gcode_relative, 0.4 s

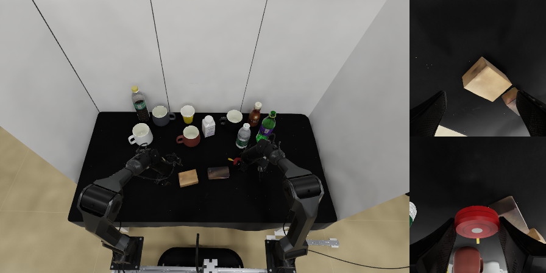R 372 -150 76, 13 37 -92, -91 40 4, 51. L 294 147 101, 9 -35 -93, 84 -48 26, 87. Camera -98 15 1064, 52 0 -85, 3 -100 2

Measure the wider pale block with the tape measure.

T1 G91 G1 X14.9 Y-45.4 Z0.7 A0.1 B0.2 C-6.7 S29.5
T2 G91 G1 X-0.5 Y0.4 Z0.4 A3.1 B-7.0 C-20.9 S88.3
